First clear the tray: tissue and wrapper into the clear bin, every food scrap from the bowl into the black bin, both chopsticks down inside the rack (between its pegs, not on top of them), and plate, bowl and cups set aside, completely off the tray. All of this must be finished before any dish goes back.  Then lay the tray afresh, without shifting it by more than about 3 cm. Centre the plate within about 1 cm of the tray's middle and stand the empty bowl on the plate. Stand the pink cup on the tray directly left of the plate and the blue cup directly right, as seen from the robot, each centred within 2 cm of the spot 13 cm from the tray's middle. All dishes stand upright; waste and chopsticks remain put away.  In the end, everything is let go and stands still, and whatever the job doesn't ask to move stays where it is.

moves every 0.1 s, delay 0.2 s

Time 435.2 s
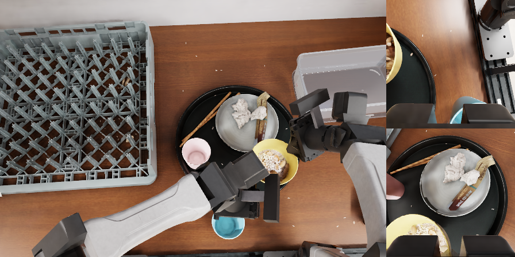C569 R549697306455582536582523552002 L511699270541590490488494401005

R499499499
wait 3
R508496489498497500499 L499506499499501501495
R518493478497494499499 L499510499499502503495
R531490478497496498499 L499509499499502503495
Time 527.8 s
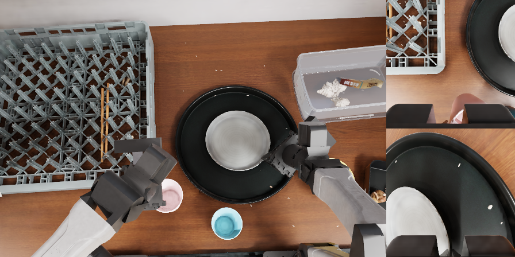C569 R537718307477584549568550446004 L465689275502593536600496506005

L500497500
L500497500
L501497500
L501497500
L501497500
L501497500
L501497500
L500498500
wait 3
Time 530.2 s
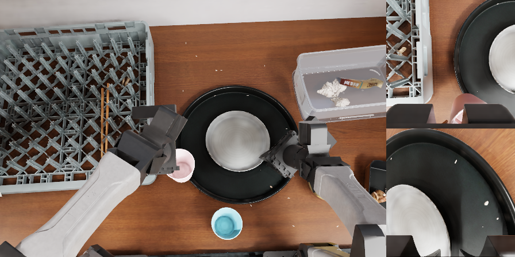C569 R538717305477586545568547444026 L472693296504594535600494504005

R521480479494504495500 L513513544501502500495
R526480479495506492500 L511512537501501500495
R531480477496508490500 L508510530
R537476476497511488500 L507510529500501501495
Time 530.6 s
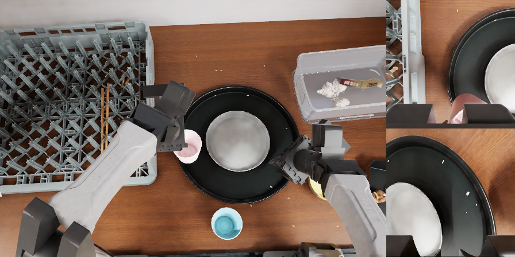C569 R543711299480589542567543440026 L476696309503594534600495505005

R529481483498508490500 L504511522
R530481484498508490500 L503510516
R532481482498509490500 L501509511499501502495
R538477479499511490500 L501508511
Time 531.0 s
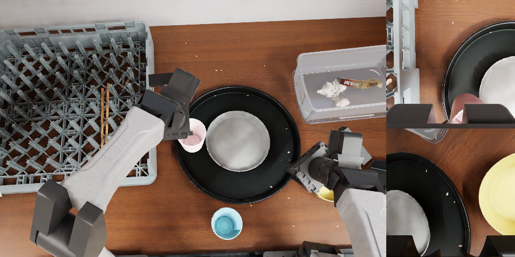C569 R551705293491590542564537433026 L479696316503594535600495506005

R541475479500511489500 L500509509499500503495
R542478477499511488500 L498511505498501503495
R539483477497510489500 L498512502497501503495
R537487476496511490500 L497512502497501503495
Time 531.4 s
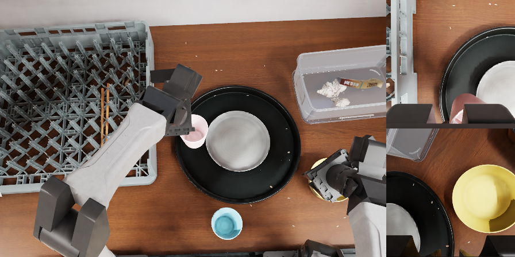C569 R561699288503591542558533425026 L480695318503593536600494506005

R534489478497511491500 L497512502497501503495
R531490481498510492500 L497512501497501503495
R525491485498507493500 L497512501497501503495
R521492488498506494500 L497512501497501503495
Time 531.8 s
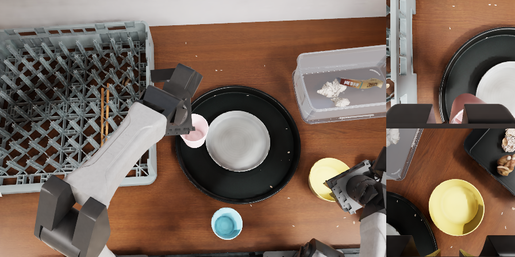C569 R572696281515591538549527417026 L480695319503593536600494506005

R519493491499505494500 L497512501497501503495
R517493492499505495500 L497512501497501503495
R516493493500504495500 L497512501497501503495
R515493493500504495500 L497511501497501503495
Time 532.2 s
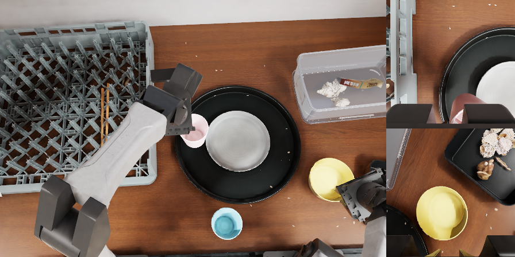C569 R577695278520592535543524413026 L480695319503593536600494506005

R513493495500503496500 L497506501
R511495495500503497500 L497502501
R511497495500504498500 L497499501
R509497496501504498500 L498499502
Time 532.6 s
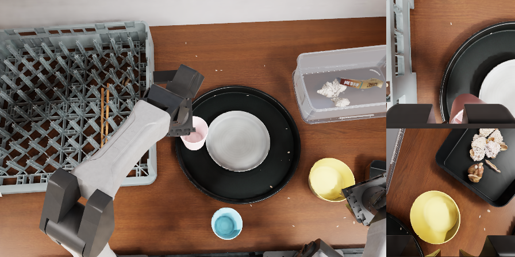C569 R579695276522592533540523411026 L480698318502594533600496505005

R507497498 L498499501
R504497499 L498499501
R504497499 L497499501
R504497499 L498499501
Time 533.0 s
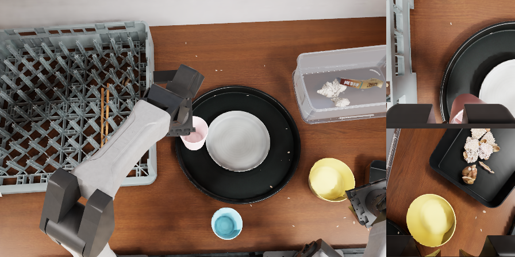C569 R581695275524592532536522410026 L480698318502594533600497505005

R504497499 L498499501
R504497500 L498499501
R504497500 L498499501
R503497500 L498499501
R503497500 L498499501
R503497500 L498499501
R503498500 L498499501
R503498500 L498499501
R503498500 L498499501
R503498500
R503498500
R503498500
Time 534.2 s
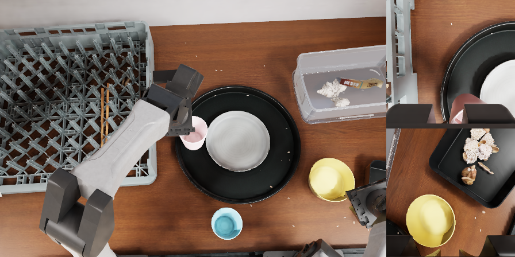C569 R581695274524591532536522410026 L479698319501594533600497505005

R502498501
R501498501
R501498501
R501498501
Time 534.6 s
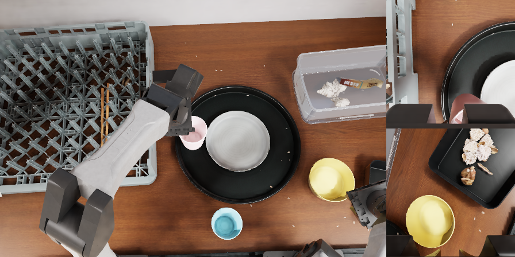C569 R582695274525591532536522410026 L479698319501594533600497505005

R501498502
R501499501
R501499501
R501499502
R501499501
R508509510503499499500 L498507502502499501495
R515519519506498497500 L496515504503499501495
R520525523507497497500 L495520504503499502495
R515534519505498499500 L495525503503499502495
R511536514504499501500 L496525504
R507532513504499500500 L498525504
R506527513504500500500 L499525504
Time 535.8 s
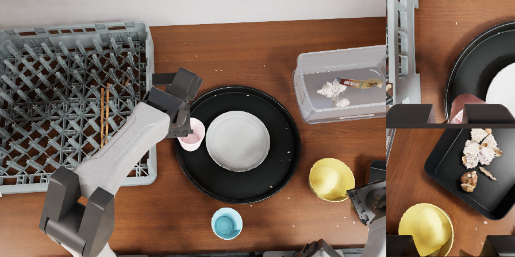C569 R585703276525591533536522410026 L478702319498594534600500506005

R505522515504500498500 L498525502500500500495
R505521515504501498500 L498525499499500501495
R503522513503501498500 L498522499499500501515
R501523511502501499500 L499521498499500501515
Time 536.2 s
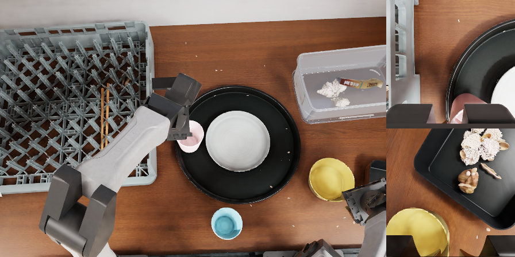C569 R586711277525591532536522409026 L477705319498594535600500506005

R497523507501501500500 L499519498499500501514
R494523503499501501500 L499518499
R496517502500501501474 L496504493497500501500
R498511503500501500474 L493490487495500502500
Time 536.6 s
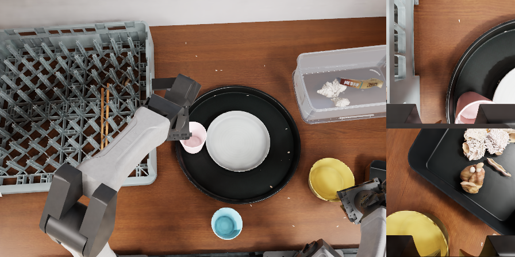C569 R585718278523592532536523410026 L477706319498593535600500506021

R501506504501502499488 L491482484494500503500
R501506503 L491470484494500503500
R500506503 L492462486496501502500
R500506503 L491456492501501500500
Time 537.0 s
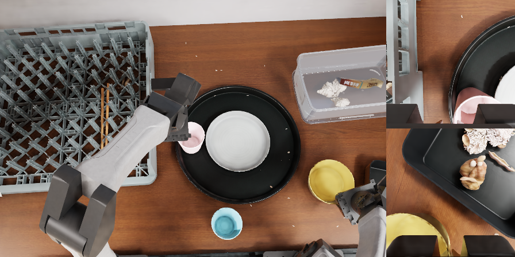C569 R584720278523592532536522409003 L476704317496595532600502506020

R500506503 L490452498505501499500
R500506503 L490455502507501499500
R500506503 L478468497505500500540
R500506503 L467481488503499502540
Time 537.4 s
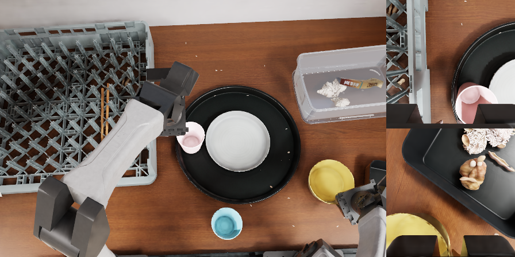C569 R584720278523592532536522409003 L474691317496594534600502505020

R500506502 L457490480501498503540
R494494494497501502498 L453494479502498503519
R488482485494501505498 L454495482504498501506
R485478482492501506498 L464497488505499500500
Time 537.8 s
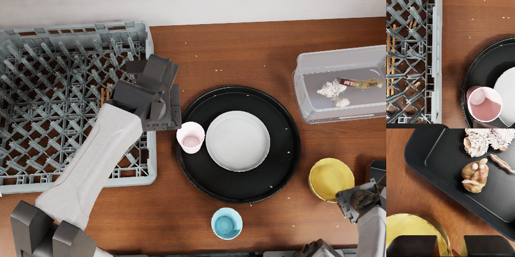C569 R585720279524591533535523409003 L463682316495591541600501509073

R492466491496503503498 L467497489505500499500
R500458501500505499498 L469497490506501498500
R503458505502506498498 L471498491505502497500
R491464513502500498498 L470497491506501497500
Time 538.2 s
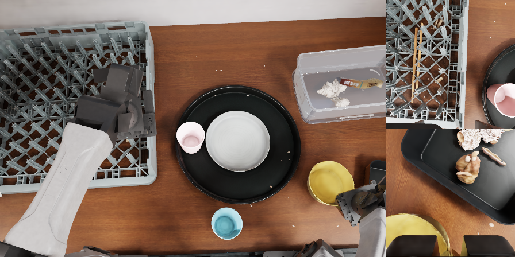C569 R583715276522593528533520408003 L451680312492590543599503513073

R478472518500495499498 L472496493506501498500
R468477522500490500498 L471497492506501498500
R466479521500488501498 L469497492506500498500
R467481520499487501498 L467497492507499499500
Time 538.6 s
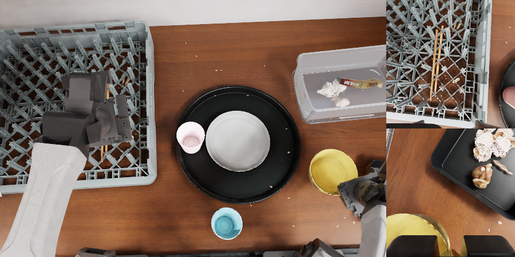C569 R580706283524591532538522410003 L438676308489588547598503518073

R471485515498489501498 L473499495506499499500
R470488516498489501498 L480500498505500499500
R469490517498489500498 L485502500504501498500
R465490521498488500498 L486502501504501498500
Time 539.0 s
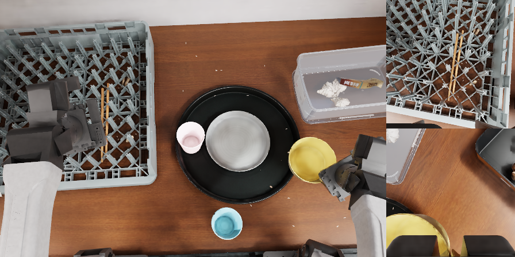C569 R569703290518591537553522418003 L425673305485585550597503525073

R473490518500491500498 L490502501504501498500
R474491520501492500498 L494501503504501498500
R473492524502492500498 L497501505504501498500
R466493530502489500498 L495501505504500498500
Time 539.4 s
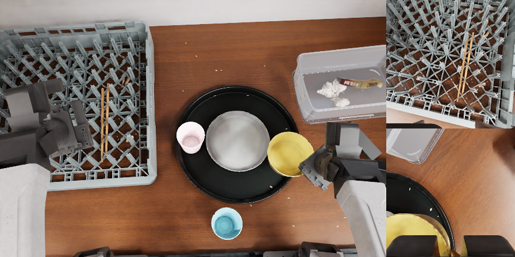C569 R558703294512593536565519426003 L418673303483585550596503528073

R473490529504491500498 L497501506504500498500
R473490532506492501498 L500501507504501498500
R472492534506491501498 L503501508504502498500
R468494535505490501498 L504501508504503498500
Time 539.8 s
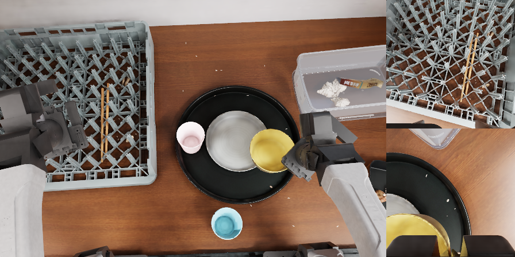C569 R549705299509594533574517434003 L416673303481585549595503530073

R470494533505491501498 L504501508504503498500
R475492530507492502498 L504501508504502498500
R480491528507493502498 L503501508504502498500
R483491526507494502498 L503501508504502498500
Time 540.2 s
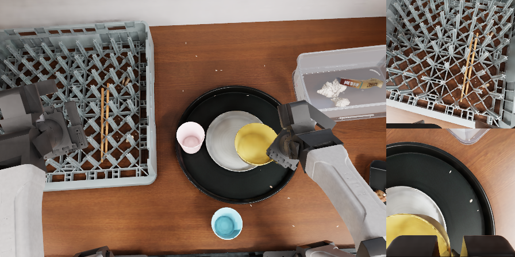C569 R540707305505594534580516443003 L416673303482585550595503530073

R485491524506494502498 L503501508504502498500
R486490522506494502498 L504501508504502498500
R487490520505494502498 L504501508504502498500
R487490519505494502498 L503501506504502498500
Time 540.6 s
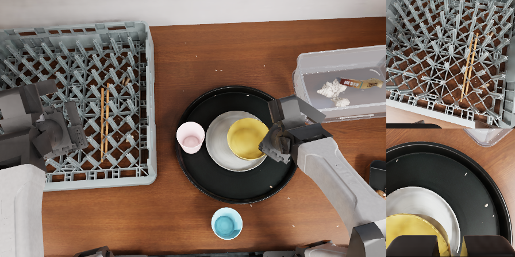C569 R536708309503593536583518446003 L416673303482585550595503530073

R487490518505494502498 L503502505503501498500
R488491516504494501498 L503502504503501498500
R489492514503494500498 L503502504
R491491513502495500498 L503502504
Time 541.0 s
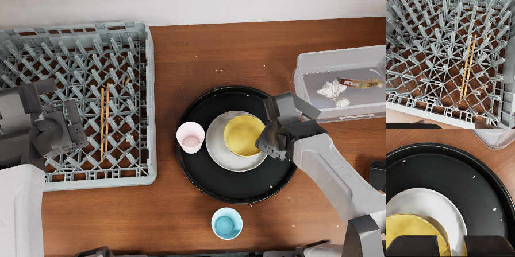C569 R534709311502593537584519449003 L416672304483584551596502529073

R493490512503496501498 L502502504
R495489511503497501498 L502502503
R496490510503497501498 L502502503
R496490510503497501498 L503502503
